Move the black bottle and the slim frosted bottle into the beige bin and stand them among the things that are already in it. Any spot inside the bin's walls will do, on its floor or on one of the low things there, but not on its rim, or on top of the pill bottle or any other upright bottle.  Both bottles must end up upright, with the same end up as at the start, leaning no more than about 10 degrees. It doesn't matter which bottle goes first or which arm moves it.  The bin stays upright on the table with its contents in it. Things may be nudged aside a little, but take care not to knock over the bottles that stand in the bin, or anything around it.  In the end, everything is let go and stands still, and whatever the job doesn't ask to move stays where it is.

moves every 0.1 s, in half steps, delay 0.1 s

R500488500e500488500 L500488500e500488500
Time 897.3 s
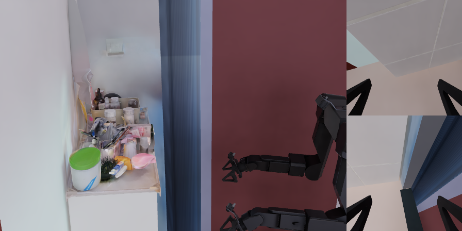C520 R570769747416551516511487598099e688747741 L553769613415553499511518598099e669746594

R498472500e498472500 L499474496e500472500
R498458500e498460500 L499462496e500460500
R500446500e500448500 L500450498e500448500
R500438500e500438500 L500440498e500438500
R498430500e498432500 L500432498e500430500
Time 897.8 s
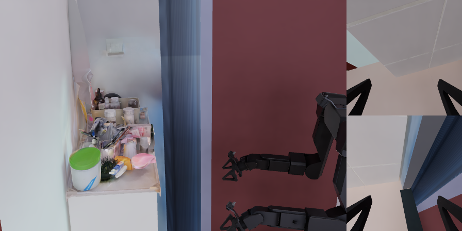C520 R570766747416551517511487598099e688745741 L553766614415553499511518598099e669744594

R496420501e498424500 L500424498e500424500
R496414501e500416500 L498416498e500416500
R498414500e500408500 L498416498e500408500
R496412502e500400500 L497416494e500400502
R496412502e500392498 L495416495e501392504
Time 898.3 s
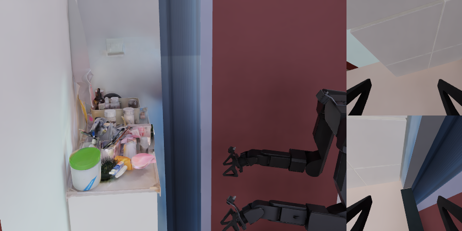C520 R571758747416552516512488599099e688741741 L553758614416554499511518598099e668740593

R496412502e501384496 L496414497e501386508
R494410501e501378494 L496414497e503378510
R494410503e501370492 L496414497e504372512
R493422505e501376490 L494428497e506378513
R490434503e500382488 L494442497e506384515
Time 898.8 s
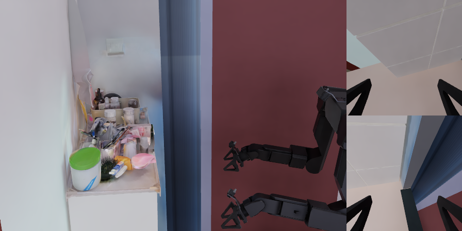C520 R571751747416552516512488599099e689737742 L553750614415553500511518598099e668736592

R492430503e500376486 L498440496e508378517
R494438503e500382486 L498446496e508384517
R492430503e500374486 L498438496e508376517
R492436503e500380486 L498444496e508382517
R492428503e500372486 L498436496e508374517
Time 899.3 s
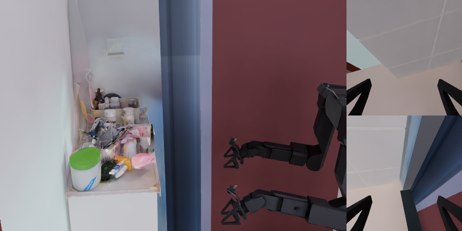C520 R571748747416552516512488599099e689733743 L553747614415553499511518598099e668732592

R492434503e500378486 L498442496e508380517
R492438503e500384486 L496448497e508386517
R492432503e500376486 L498440496e508378517
R494438503e500382486 L499446496e508384517
R492436503e500380486 L498444496e508382517
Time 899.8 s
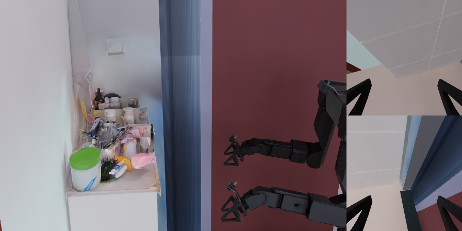C520 R571744747416552516512488599099e689730743 L553743614415553500511518598099e668729592

R494444503e500386486 L498452496e508388517
R494450503e500392486 L498456496e508394517
R494454503e500398486 L499462496e508400515
R497462504e500404486 L499468494e508406515
R496466502e500410486 L501470496e508412515
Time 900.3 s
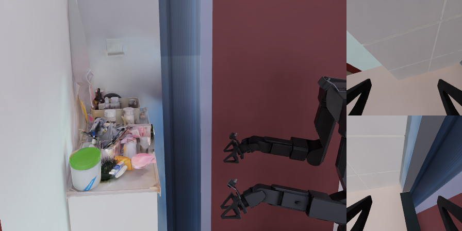C520 R570740747415550516511487599099e689726743 L552740614414552500511518598099e668725592

R498466502e500414488 L502472498e508416515
R498464500e500420488 L502468498e506422513
R498464498e500426488 L501466496e506428511
R498466498e500432488 L499466496e505432509
R498466498e500438488 L502470498e505438507
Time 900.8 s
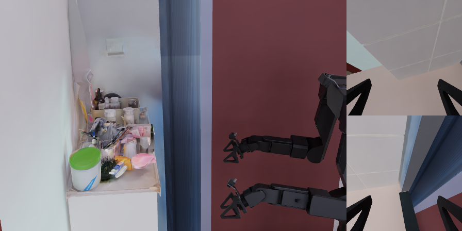C520 R570740748416551516511486598099e689722742 L552740614415552500511518598099e668721593

R498466498e501444490 L502470500e505444507
R500466500e501450494 L502468500e505450505
R500466502e501454496 L502468500e504454503
R500466502e499460496 L502470500e502460502
R500470500e500466498 L502472500e502466502
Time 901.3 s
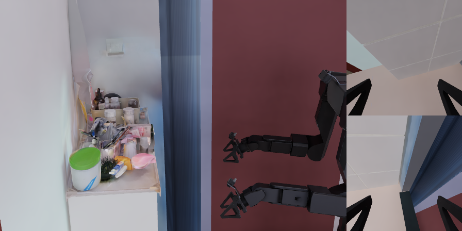C520 R570739748416551517511487598099e688719741 L552739614415553499511518598099e668718594

R500476500e502472498 L502478500e502472502
R500482498e500478498 L502484500e502478500
R500488500 L502488500
R498490498 L500492500
R498494498
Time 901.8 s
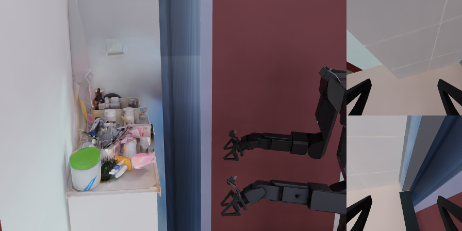C520 R570737748416552517511487598099e688716741 L552737614415553499511518598099e668716594

R498496498 L500496500
R498496498
R498494498 L500496500
R500496498 L498496500
L498496500
L498496500
hold
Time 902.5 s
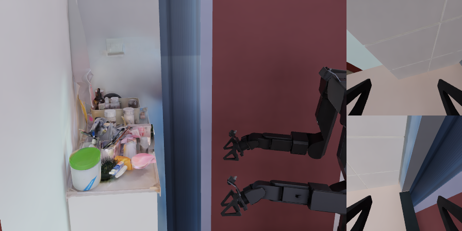C520 R570737748416551517511487598099e689717741 L552737614415553499511518598099e668715593

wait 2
R519516490498500496500 L503468508500502500500
R538534481497500492500 L508438513502504500500
R553546473496500488500 L507414519504508503500
R549544475496500488500 L504438512502506504500
R545540474497500490500 L502440512501504504492
R545536472497500490500 L506436517502504502492
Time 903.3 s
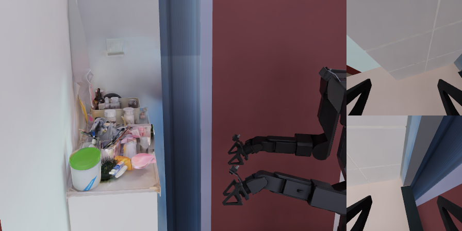C520 R578744745419557517512488599099e695717738 L555724617417555503515516598093e668715592

R556548465494500489500 L505414522505506505500
R545540470497498490500 L500432514503506506500
R545538470497498490500 L498432512503506506500
R545536470497500490500 L504432514
R558550464494500487500 L503412520502506504500
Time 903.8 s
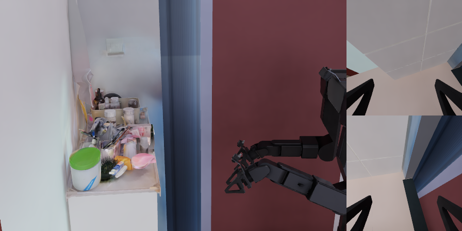C520 R586751741423562516512490599099e701718736 L558711620417556508519514597091e666715592

R546540468495498491500 L498428516503506508500
R545538472497498490500 L500434512501504506492
R549540472496500488500 L508436515502504500492
R560552464494500487500 L503410522505508505495
R548542468495498491500 L500430516503506508500
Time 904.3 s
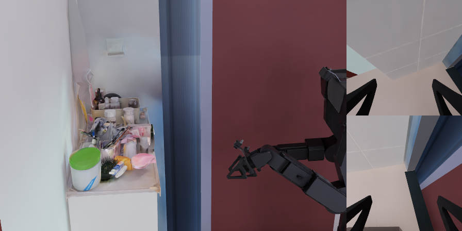C520 R597760735428568514512492599099e708718732 L559695625418555513523511597083e660713592

R547542472496498488500 L502436512501504506500
R551544471496500488500 L508436513502504500500
R562556466494500485500 L505412520504506503500
R554552469496498486500 L500430516503506506500
R551550473496500486500 L502438518503506506491
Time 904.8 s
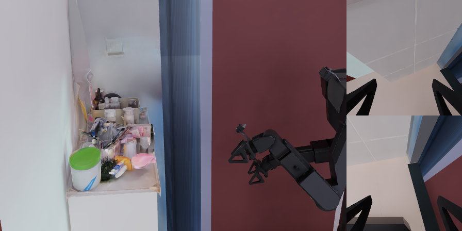C520 R605768731432573512512494599099e714717729 L560680628417553517527510596083e650710593

R555552471496500486500 L509440519502506500491e452474488
R568562463494500485500 L505416524502506504500e438464486
R559552470496498484500 L502432514499506506500
R555550471496498484500 L504438518503506506500
R553548471496500486500 L510440519502506500500
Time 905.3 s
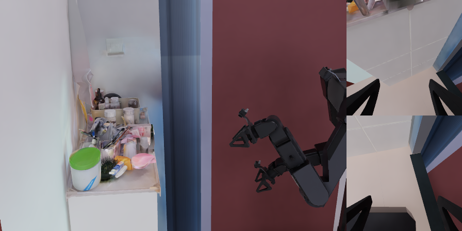C520 R614776727438577511512496599099e718716726 L563668631419555521530508595073e638702588

R568560463494500485500e526492497 L507416525504508503500e409362357
R562552466494498487500e523492503 L504436501487506508500
R561550472496496484500 L505444509493506505492
R558548484498500486500 L512446531504508498492e443384447
R568556477498500484500 L508416519497508504495e435350436
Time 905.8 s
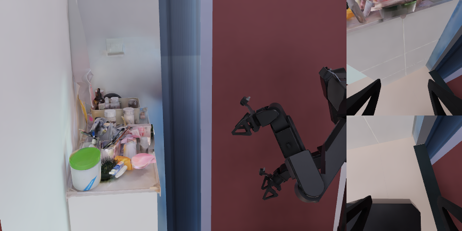C520 R622784721443581509513498599099e721716725 L565654637422556529536502593065e625680570

R563550476496498484500 L505434505495504509500
R562548468494498485500 L508448515499506504500
R560550468494500487500 L513450525502508498500e468406486
R570558461494500485500 L509416521501506504500e462376483
R562548466494500485500e512494502 L504434503497502506500
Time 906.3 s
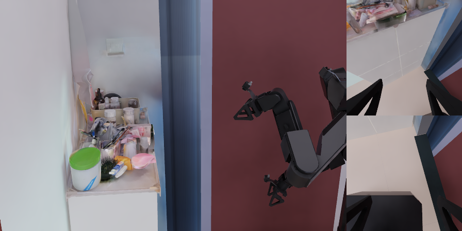C520 R632794717449586507513499599099e723715723 L567637639422553532539503592065e615655563

R544528478496500488500e507496511 L506450513498504502492
R523512491501494494500 L510450519499506496492e484424500
R519510510 L507420519502506504495
R520510512 L501438506501502506500
R520510512 L501464506e498446496
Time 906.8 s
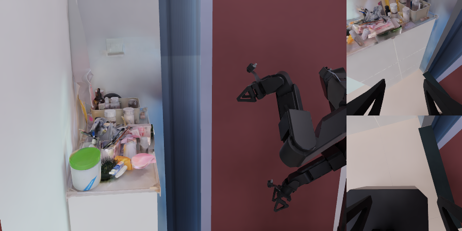C520 R635797713452587505514501599099e724715723 L570623644424553537545502589057e611635562

R519508508 L499466508502500498500e498440498
R516506502 L496450502
R512504498 L496466501500500500500
R504502499e498498512 L494478503
Re496498515 L494478503e507454493
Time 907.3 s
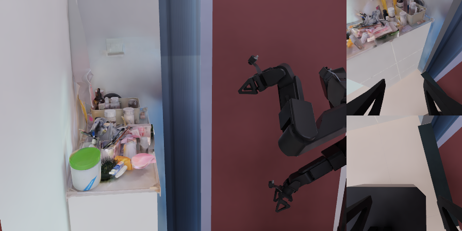C520 R638798714454588506513500599099e724715725 L571617645425553539547501588057e610626562

L497474506e509446493
R494496501 L495474495498498502500
R494496501 L496480497
R494496501 L494482499e509466495
R496498501 L494484499e513458492
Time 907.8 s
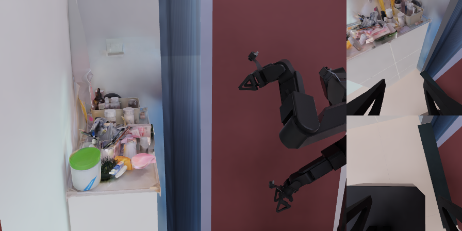C520 R638798714454588506512500599099e724715726 L572614647426553541549500587057e611620561

R496498501 L493484493
L495498493
L496500497
L496500497
L496500497
L496498497
L496498499
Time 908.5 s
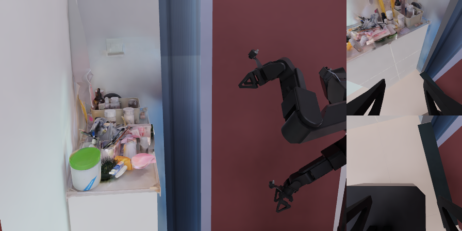C520 R638798714454588506513500599099e724715726 L571612646424552539547502588057e612616560

hold
hold
L500496500
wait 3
B505501499
B510501498
B515502497
B519502496
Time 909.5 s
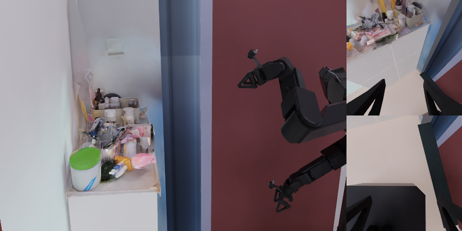C520 R637798714454589506513500599099e723715726 L570612646424552539547501588057e611616561

B520503496
B521503495
B521503495
B521503496
B521503496
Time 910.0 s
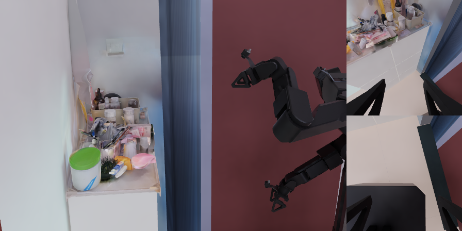C520 R632798716454589506514500599099e718715726 L563612648425552540548501588057e604616562

B520504496
B520504496
B520504495
B520503495
B521503495
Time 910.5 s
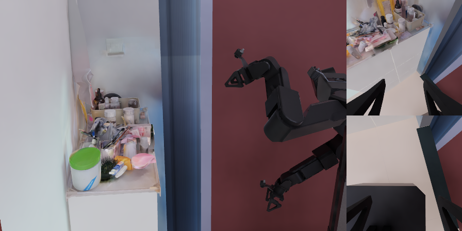C520 R626798716454589507515500599099e712715726 L557612650425552541549501587057e597616563

B521503495
B521503496
B521504496
B521504496
B520504496
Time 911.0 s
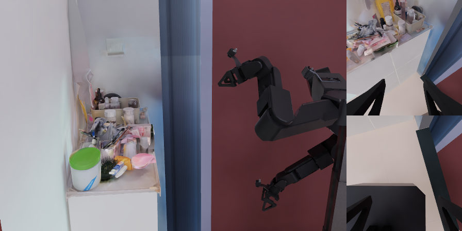C520 R619798718454589507516500599099e706715727 L550612652426552542550501587057e589616565

B520503495
B520503495
B520503495
B521503496
B521504496
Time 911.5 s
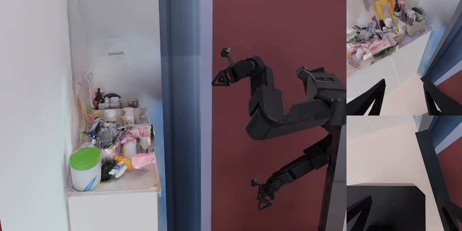C520 R615798719454589508517500599099e701715727 L544612654426552542551501586057e582616566

B521504496
B521504495
B520503495
B520503496
B520503496
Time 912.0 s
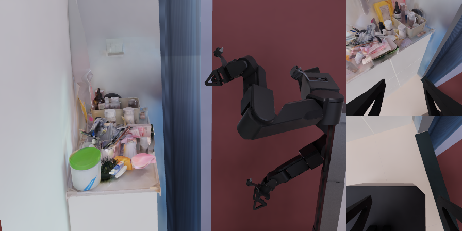C520 R609798720454589508518500598099e695715727 L538612656427552543551501586057e575616568

B520503496
B520504495
B521504495
B521504496
B521503495
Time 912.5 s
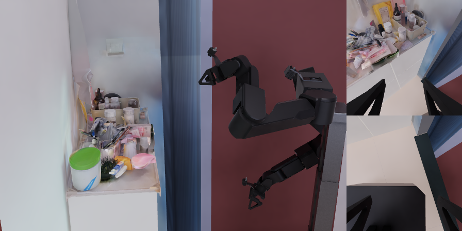C520 R603798721454589509519500598099e690715728 L531612658427552544552501585057e567616570

B521503495
B520503496
B520503496
B520504496
B520504495
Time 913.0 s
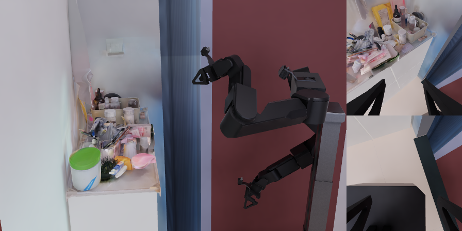C520 R598798723454589509520500598099e684715728 L525612660428552545553501585057e560616571

B521504495
B521503495
B521503496
B521503496
B520503496
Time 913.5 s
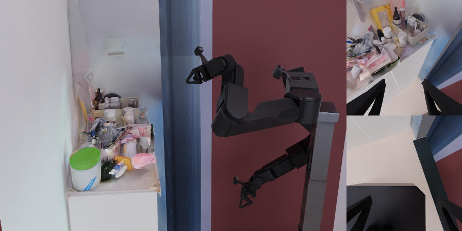C520 R592798724455589510521500598099e679715728 L519612662428552546554501584057e553616573

B520503495
B520504495
B520504495
B521504496
B521504496
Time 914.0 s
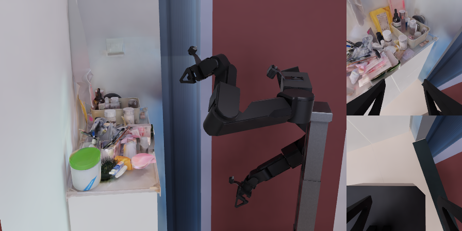C520 R586798726455589510522500597099e673715729 L513612665429552546555501583057e546616575

B521503496
B520503496
B520503495
B520503495
B520503495
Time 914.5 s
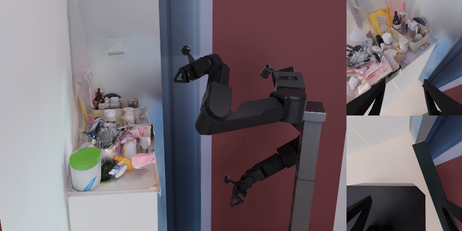C520 R581798727455589511523500597099e667715730 L506612667429552547556501583057e539616577

B521503495
B521503496
B521503496
B521503496
B520503495
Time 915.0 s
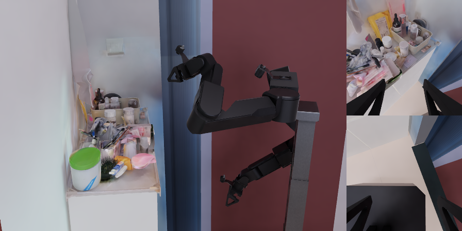C520 R575798729455589511524500597099e662715730 L500612669430552548557501582057e531616579

B520503495
B520503495
B520503496
B520503496
B521503496
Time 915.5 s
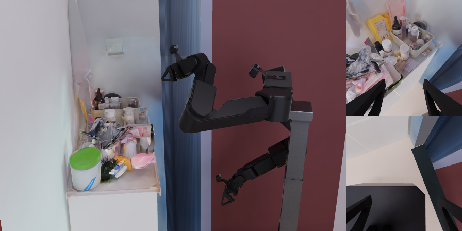C520 R569798730455589512525500597099e656715731 L493612672430552549558501582057e523616581

B521503496
B521503495
B521503495
B521503496
B520502495
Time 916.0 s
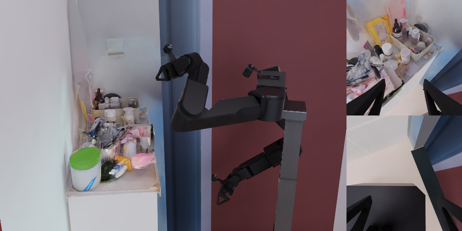C520 R564798732455589512526500596099e651715731 L488612674431552549559501581057e517616583

B520502495
B520502495
B520502496
B521502496
B521502496
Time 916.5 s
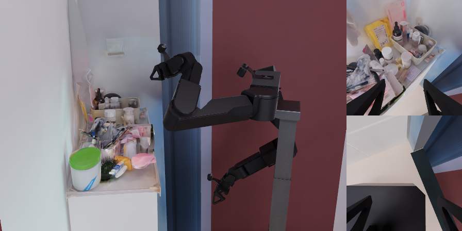C520 R559798733455589513527500596099e645715732 L482612676431552550560501580057e510616585

B521502496
B521501495
B521501495
B521501495
B521501495
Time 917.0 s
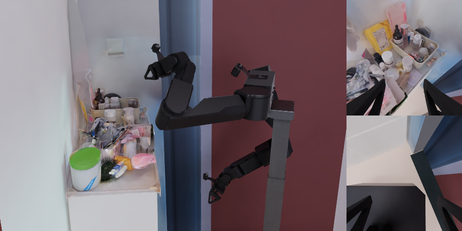C520 R553798735455589513528500596099e640715733 L475612679432552551560501580057e503616587

B521501496
B521501496
B520501496
B520501496
B520501495
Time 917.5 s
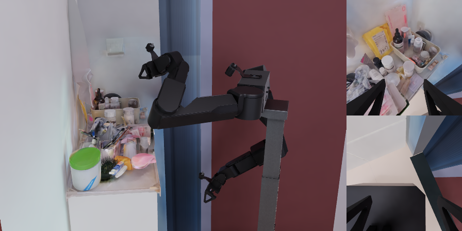C520 R547798737456589514529500596099e634715734 L469612682432552552561501579057e496616590

B521501495
B521501496
B521501496
B521501496
B521501496
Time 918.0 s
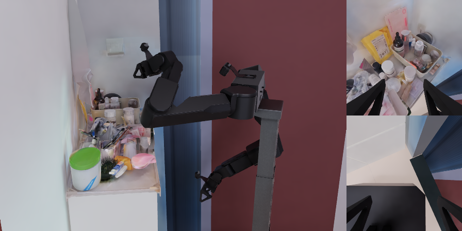C520 R541798739456589514531500595099e628715735 L463612685433552552562501578057e488616593

B521501495
B521502495
B521502495
B521502496
B520501496
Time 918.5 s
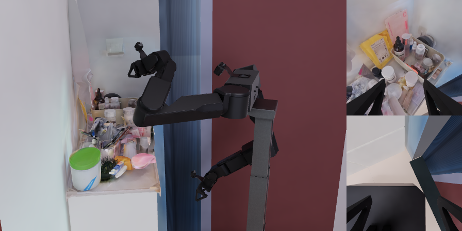C520 R537798741456589514532500595099e623715736 L457612687433552553563501578057e482616595

B520501496
B520501495
B521501495
B521501495
B521501496
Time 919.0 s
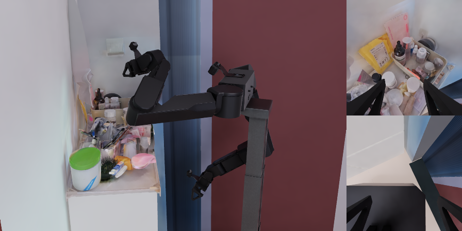C520 R531798743456589515533500595099e618715737 L451612690434552554564501577057e475616597

B516501497
B511500498
B506500499
hold
hold
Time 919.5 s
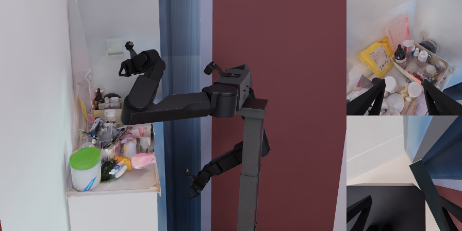C520 R528798744456589515533500594099e615715738 L448612692434552554564501577057e472616598

hold
L507504483499498498500
L512512468498498494500
L525526427492494490500
L539534399491492486500e566488405
L546542384489492487500e585490387
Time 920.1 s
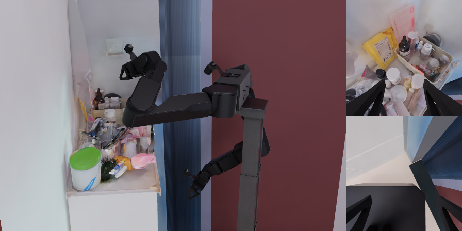C520 R528798744456589515533500594099e615715738 L452618680439562550562497579057e478617589

L543532376487490492500
L549542381486492486500
L547540381489490487500
L547546381488490483500
L546544380488490483500e648506416
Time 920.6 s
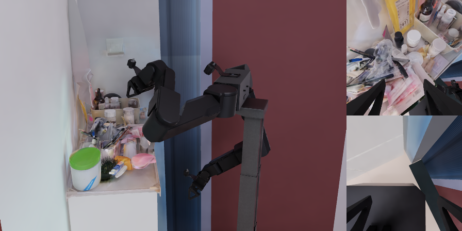C520 R528798744456589515533500594099e615715738 L463629647446576536555499584057e509619563

L542546379490490489500e669502425
L539548376491488493500
L536554387495492493500
L528554399498496494500e670476482
L520550412499492492500e637464498
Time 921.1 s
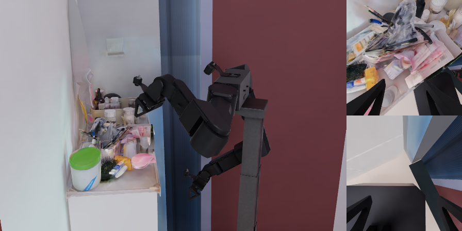C520 R528798744456589515533500594099e615715738 L472640624449579533554500584057e542620551

L514538419498490494500
L507518453
L506518464501494497500
L500506483
L499502490
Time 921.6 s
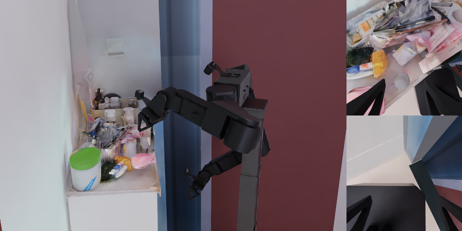C520 R528798744456589515533500594099e615715738 L474646612449581531551499586057e561616551

L498500494
L499500496
L499500496
L499500496
hold
hold
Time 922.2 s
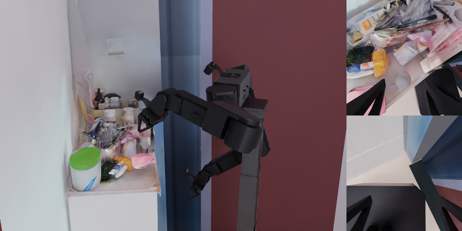C520 R528798744456589515533500594099e615715738 L474646612449581530551499586057e561616551

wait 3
L497512499
L496528499
L498548501
L501558504
L508556506497502492500
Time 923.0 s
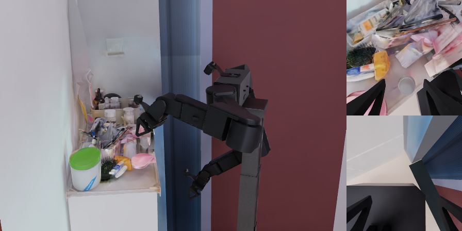C520 R528798744456589515533500594099e615715738 L471654611447579530549500587057e561615551

L510546505497502492500
L509530507
L512522509
L510512509
L510508509
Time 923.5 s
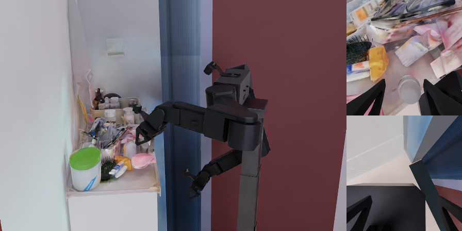C520 R528798744456589515533500594099e615715738 L471659611448580529549500587057e560614551

L510506509
L509506507
L509506507
L506502504
L503500503
